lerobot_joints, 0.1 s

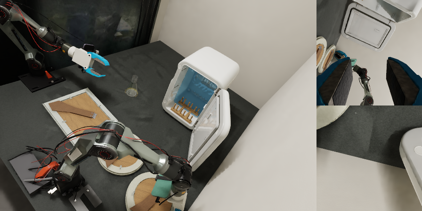R joints -57 112 -83 2 54 -35, 359 -663 39, 30 -22 -93, 75 66 8, 25. L joints 52 64 -20 51 -53 -15, 277 60 227, 54 -84 -1, 36 22 91, 49. Camera -44 -707 863, 52 50 -69, 83 -50 27
{"right_j1.pos": -57.5, "right_j2.pos": 112.0, "right_j3.pos": -82.7, "right_j4.pos": 1.9, "right_j5.pos": 54.0, "right_j6.pos": -35.5, "right_grip.pos": 16, "left_j1.pos": 52.1, "left_j2.pos": 64.4, "left_j3.pos": -20.0, "left_j4.pos": 50.8, "left_j5.pos": -52.6, "left_j6.pos": -14.9, "left_grip.pos": 31}

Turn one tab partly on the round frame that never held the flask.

{"right_j1.pos": -56.7, "right_j2.pos": 110.9, "right_j3.pos": -80.6, "right_j4.pos": 1.5, "right_j5.pos": 55.2, "right_j6.pos": -34.6, "right_grip.pos": 16, "left_j1.pos": 52.1, "left_j2.pos": 64.4, "left_j3.pos": -20.0, "left_j4.pos": 50.8, "left_j5.pos": -52.6, "left_j6.pos": -14.9, "left_grip.pos": 31}
